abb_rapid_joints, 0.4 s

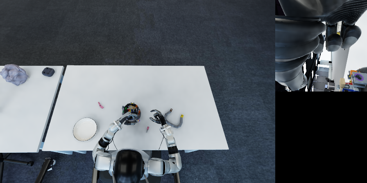R joints 0 -46 11 -10 41 -3 13, 307 -110 221, 3 89 46, 99 -9 12, 36, tips -39 70 131, -37 120 130, -32 75 77, -47 78 73, -57 81 60. L joints -8 23 -19 -32 -1 15 -22, 257 -19 239, -24 -97 -8, 90 -25 37, 13, tips 15 82 129, 12 108 127, 14 81 76, 29 84 75, 42 84 66. Camera -6 -28 1121, 48 2 -88, 8 -100 2
T_ROB_R: MoveAbsJ [0.3,-45.7,11.2,-10.3,41.0,-2.9,13.1], vmax, fine, tool0;
T_ROB_R: g_MoveTo 36.0;
T_ROB_R: Set_thumb [-39.0,70.5,130.8];
T_ROB_R: Set_index [-37.4,119.6,130.1];
T_ROB_R: Set_middle [-32.5,75.4,77.3];
T_ROB_R: Set_ring [-47.1,77.8,72.9];
T_ROB_R: Set_little [-57.0,80.7,59.9];
T_ROB_L: MoveAbsJ [-7.7,23.0,-18.8,-31.7,-0.6,14.9,-22.0], vmax, fine, tool0;
T_ROB_L: g_MoveTo 12.5;
T_ROB_L: Set_thumb [14.8,82.3,128.8];
T_ROB_L: Set_index [12.1,108.4,127.4];
T_ROB_L: Set_middle [13.9,81.3,76.4];
T_ROB_L: Set_ring [29.1,83.8,74.7];
T_ROB_L: Set_little [42.4,84.4,66.2];

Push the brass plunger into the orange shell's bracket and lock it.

T_ROB_R: MoveAbsJ [-9.8,-41.4,20.0,-6.9,56.8,10.7,27.5], vmax, fine, tool0;
T_ROB_R: g_MoveTo 39.0;
T_ROB_R: Set_thumb [-39.2,71.2,130.5];
T_ROB_R: Set_index [-37.4,119.5,130.1];
T_ROB_R: Set_middle [-32.5,75.4,77.4];
T_ROB_L: MoveAbsJ [-0.5,22.3,-10.3,-25.5,-13.2,5.9,-26.3], vmax, fine, tool0;
T_ROB_L: g_MoveTo 0.0;
T_ROB_L: Set_thumb [14.8,82.2,128.9];
